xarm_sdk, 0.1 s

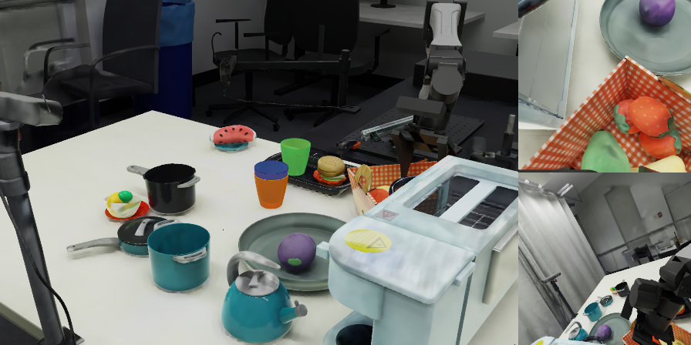R 459 175 107, 64 2 -76, -1 -100 -4, 70. Camera 1520 576 614, -72 -56 -41, -62 79 0
arm.set_servo_cartesian([458.6, 174.8, 106.9, -176.8, -40.1, -2.9])
arm.set_gripper_position(800)

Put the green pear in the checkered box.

arm.set_servo_cartesian([455.2, 171.4, 111.8, -177.3, -40.5, -2.5])
